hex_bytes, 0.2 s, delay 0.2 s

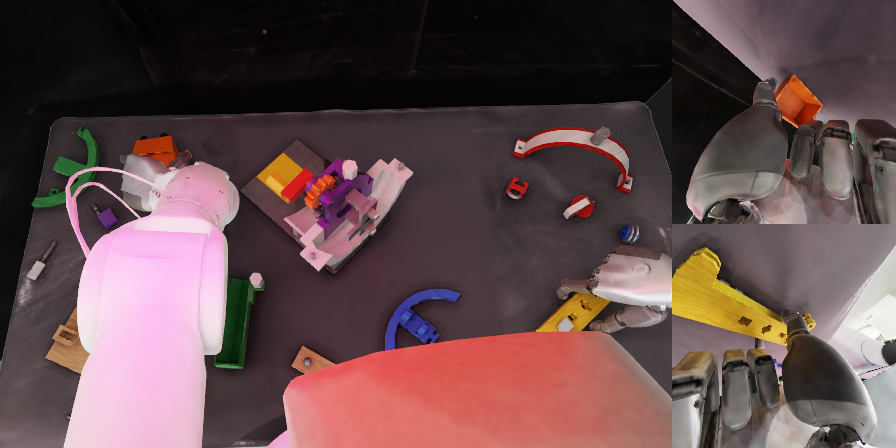R 407 777 158, -12 99 -9, 63 0 -78, 52, tips -53 -64 201, -50 -127 201, -25 -78 96, -5 -81 91, 14 -87 81. L -325 782 428, -10 82 57, -99 0 -16, 79, tips -58 51 198, -58 144 199, -26 76 99, -5 79 94, 13 84 84. Camera 803, 0 93 37, 100 0 0

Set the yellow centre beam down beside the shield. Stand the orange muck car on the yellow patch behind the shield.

7F680A8028008008008828117DB7FC8098187FD8008008008008008008008008007F78017F58008008003F18118288048097EA803800800800800800800800800800
